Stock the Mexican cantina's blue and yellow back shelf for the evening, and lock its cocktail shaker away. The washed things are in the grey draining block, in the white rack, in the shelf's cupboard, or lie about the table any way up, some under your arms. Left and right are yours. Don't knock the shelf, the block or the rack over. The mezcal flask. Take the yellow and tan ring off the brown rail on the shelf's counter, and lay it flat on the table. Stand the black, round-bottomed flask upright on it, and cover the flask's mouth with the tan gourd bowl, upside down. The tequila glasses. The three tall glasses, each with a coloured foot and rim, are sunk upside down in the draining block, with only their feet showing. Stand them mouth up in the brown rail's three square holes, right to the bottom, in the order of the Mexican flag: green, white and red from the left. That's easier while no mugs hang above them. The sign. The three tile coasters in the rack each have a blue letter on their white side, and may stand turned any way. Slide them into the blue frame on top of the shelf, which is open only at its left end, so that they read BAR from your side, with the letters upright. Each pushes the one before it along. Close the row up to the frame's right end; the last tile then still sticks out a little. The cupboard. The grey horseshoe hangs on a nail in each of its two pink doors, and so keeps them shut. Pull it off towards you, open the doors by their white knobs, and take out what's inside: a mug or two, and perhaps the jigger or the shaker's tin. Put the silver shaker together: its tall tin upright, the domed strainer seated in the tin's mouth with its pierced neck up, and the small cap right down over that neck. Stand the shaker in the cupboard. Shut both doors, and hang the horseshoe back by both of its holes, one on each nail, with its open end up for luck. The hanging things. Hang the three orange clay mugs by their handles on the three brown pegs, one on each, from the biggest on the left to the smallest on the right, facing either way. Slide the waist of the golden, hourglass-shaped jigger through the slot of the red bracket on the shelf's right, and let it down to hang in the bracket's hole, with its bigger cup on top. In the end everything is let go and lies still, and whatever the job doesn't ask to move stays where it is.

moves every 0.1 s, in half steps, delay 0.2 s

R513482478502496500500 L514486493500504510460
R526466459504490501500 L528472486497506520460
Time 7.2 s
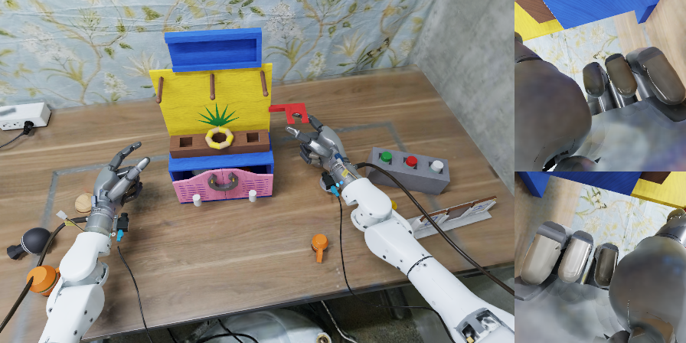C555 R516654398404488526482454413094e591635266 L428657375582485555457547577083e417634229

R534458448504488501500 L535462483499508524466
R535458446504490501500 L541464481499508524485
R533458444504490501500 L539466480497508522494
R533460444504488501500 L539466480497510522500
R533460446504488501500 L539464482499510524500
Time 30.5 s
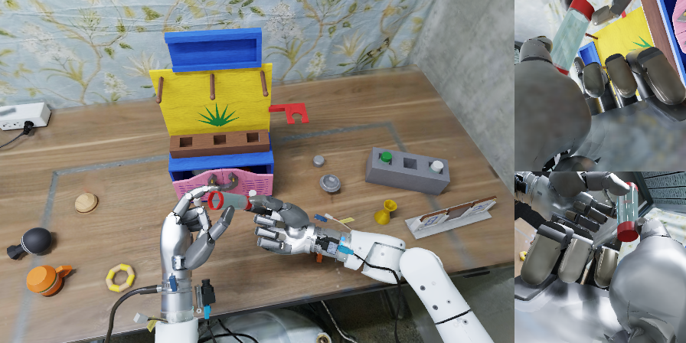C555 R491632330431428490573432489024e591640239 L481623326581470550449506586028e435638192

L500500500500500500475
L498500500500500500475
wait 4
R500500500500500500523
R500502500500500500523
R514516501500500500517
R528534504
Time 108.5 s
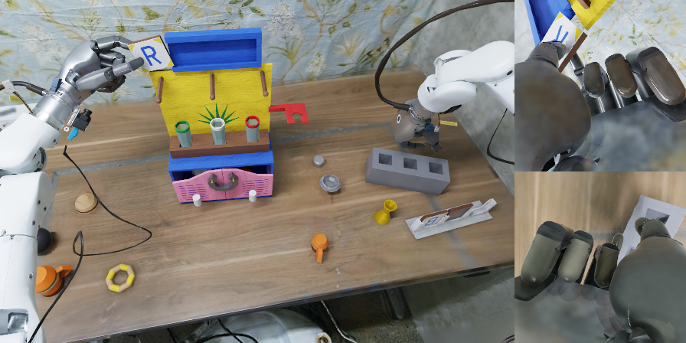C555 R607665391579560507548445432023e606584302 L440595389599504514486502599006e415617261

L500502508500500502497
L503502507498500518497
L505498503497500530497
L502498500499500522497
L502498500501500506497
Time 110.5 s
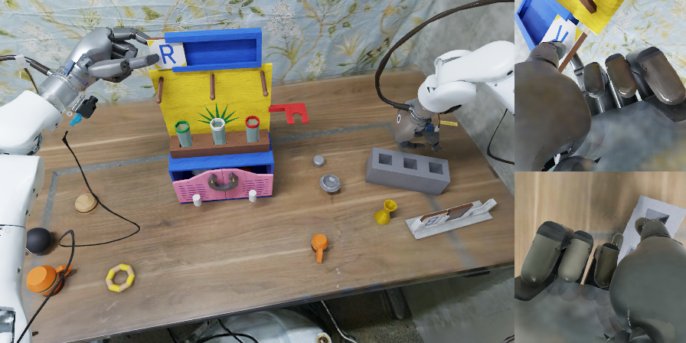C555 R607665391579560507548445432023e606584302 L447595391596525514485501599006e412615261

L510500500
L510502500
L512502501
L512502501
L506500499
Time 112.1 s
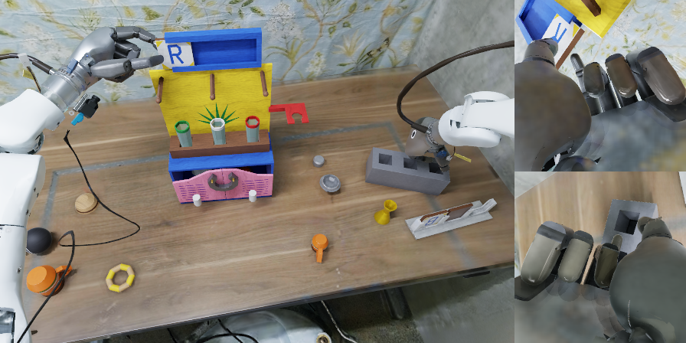C555 R610667376575565510541465416029e625581279 L447594390596526514485501599022e411615260

R503510441522512509500e528532398 L453494473
R507504444521512509500e525546399 L470500462497498493500
R508500446519510508500e521558400 L479502440496500489500
R516498450517512506500e518564406 L473508430494498488500
R524494458513512505500e511564414 L473508428494498488500
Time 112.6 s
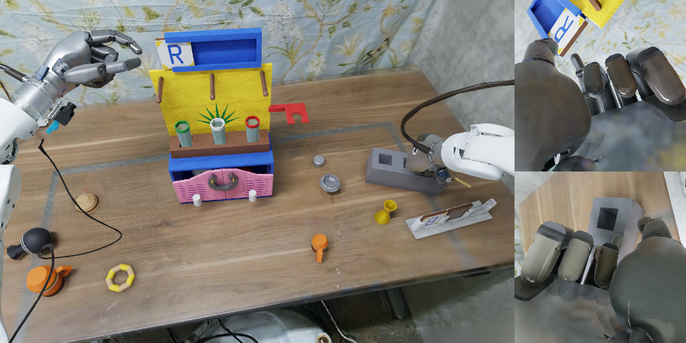C555 R607671370572568514540475412029e629585266 L439592381597520513486504599022e408617252

R518496467509510506500 L475504429494498488500
R504496482507506504500 L475506431494498488500
R499498485507504504500 L475506431494498488500
R499500485507504504500e496538462 L473506428494498488500
R499500485507504504500e494536464 L473506430494498488500
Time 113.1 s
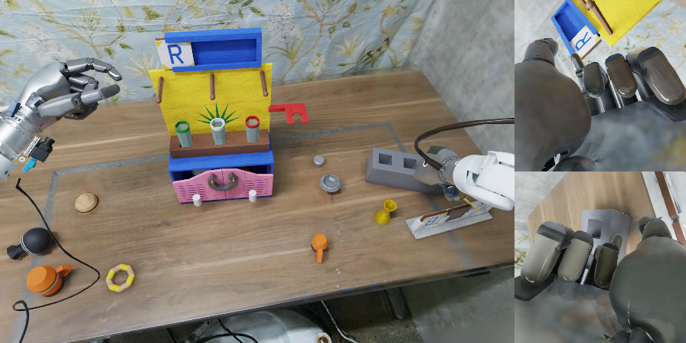C555 R611671363571569515535483408029e631596253 L433593363599510513486511598022e405623234

R497500485507504504500 L473506430494500488500
R499496485507504504500 L475506429494500488500
R499500485505504503500 L473506430494498488500
R501500486507502504500 L473506428494498488500
R501500486507502504500 L473506428492498488500
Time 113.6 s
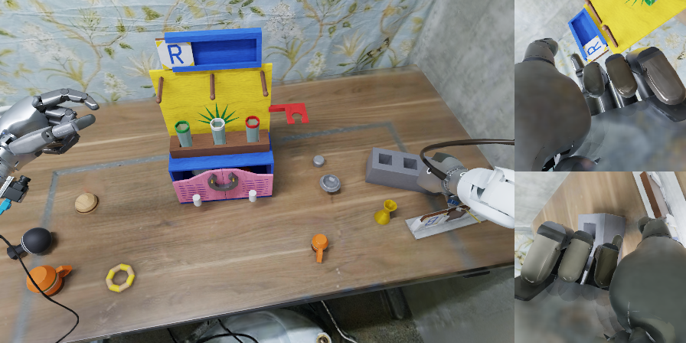C555 R611672359570569516532489406029e630601245 L427594346599499513487516598022e405625217

R502500484505504503500 L475506429494498488500
R499498485507504504500 L475506429494498488500
R499498485507504504500 L475506429494500488500
R499500485505504503500 L476504435494500490500
R500498492 L483504459495498493500
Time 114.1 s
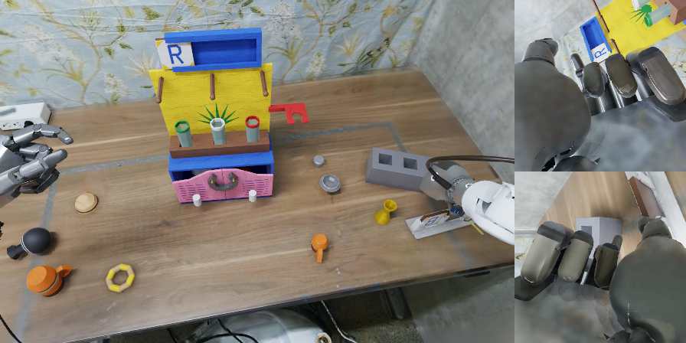C555 R612672355569570518530495405029e629604238 L422595328599489514489522597022e407626201

R499498494504502501500 L485504466497498495500
R501498496506502501500 L487502466497500493500
R499498496 L487502468497500493500
R501498496 L490502473
R500496498504502501500 L491502477498498498500
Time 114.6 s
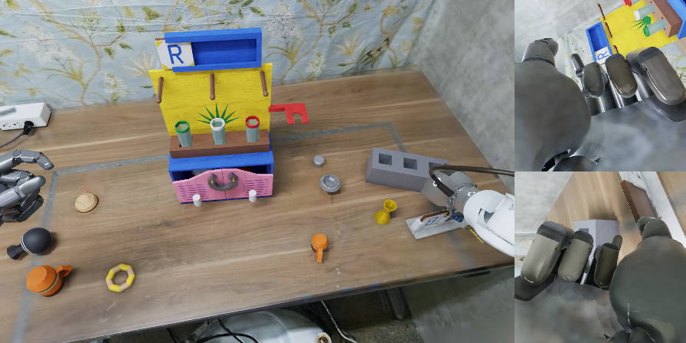C555 R612673353568571519529498404029e629605234 L419595318598484514490526596022e410625192

R500496498 L492500482499498496500
R498496498 L493500484
R498496498 L493500484498500498500
R500496500504502501500 L493500484
R500496500 L495500487498500498500
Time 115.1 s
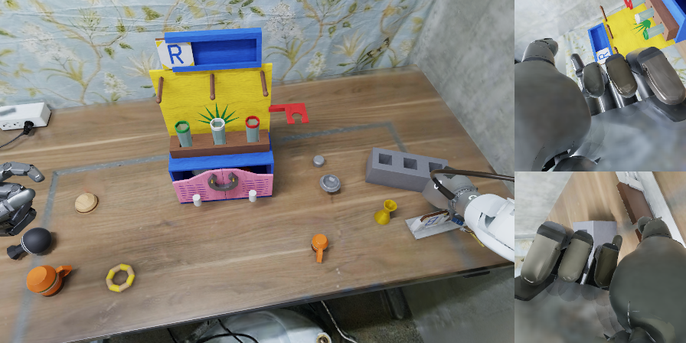C555 R612673352568571519528499404029e629605232 L417595314597482515490527596022e412625188

L495500493
hold
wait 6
R512514503
R521524505
R524530501
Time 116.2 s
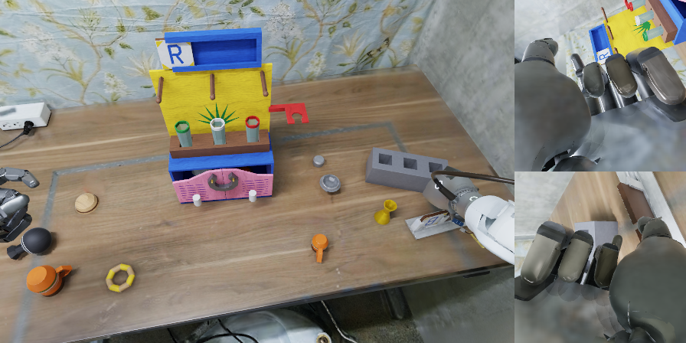C555 R612673352568571520528501404029e628606231 L417595313597481515491527596022e412624187

R520526503
R516522504
R516518504
R514516503
R510512502
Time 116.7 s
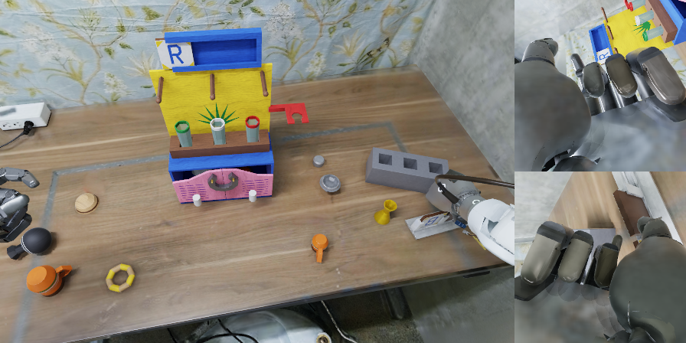C555 R617678353568571520527501404029e628606231 L417595313597481515491527596022e412624187

R510510502
R510510502
R514512503
R508510502
R504506499
